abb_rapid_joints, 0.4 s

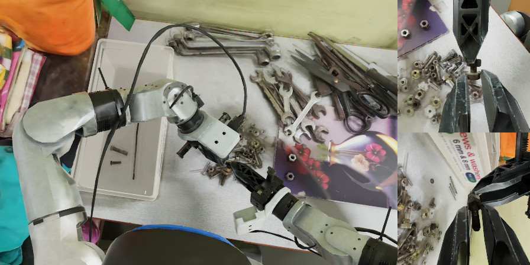R joints -28 -82 75 -40 -32 7 -20, 203 -58 120, 53 79 -31, 31 16 94, 11. L joints -95 46 -99 1 -56 2 -56, 216 -32 121, -39 -60 -70, -85 53 2, 10. Camera 98 -2 722, 26 4 -96, 14 -99 0
T_ROB_R: MoveAbsJ [-27.8,-82.4,75.4,-39.9,-32.1,7.2,-20.2], vmax, fine, tool0;
T_ROB_R: g_MoveTo 10.9;
T_ROB_L: MoveAbsJ [-94.6,45.6,-99.3,1.4,-55.7,1.6,-55.8], vmax, fine, tool0;
T_ROB_L: g_MoveTo 10.3;

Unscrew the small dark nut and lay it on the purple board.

T_ROB_R: MoveAbsJ [-26.9,-84.7,76.5,-41.4,-41.8,10.6,-20.9], vmax, fine, tool0;
T_ROB_R: g_MoveTo 0.0;
T_ROB_L: MoveAbsJ [-94.5,45.1,-99.2,1.3,-55.9,1.1,-55.4], vmax, fine, tool0;
T_ROB_L: g_MoveTo 0.0;
